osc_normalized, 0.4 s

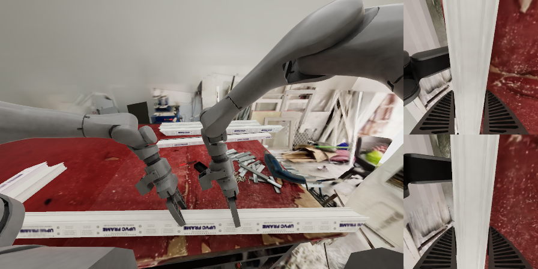R 129 -98 92, -36 -26 -90, 92 5 -39, 63. L 127 103 101, -33 -43 -84, 92 5 -38, 60. Base. Camera -103 26 595, 87 1 -49, 1 -100 0

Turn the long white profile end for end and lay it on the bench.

[-0.018, 0.003, -0.180, -0.001, 0.006, 0.000, 0.13, -0.015, 0.002, -0.179, -0.001, 0.007, -0.001, 0.61, 0.000, 0.000, 0.000]
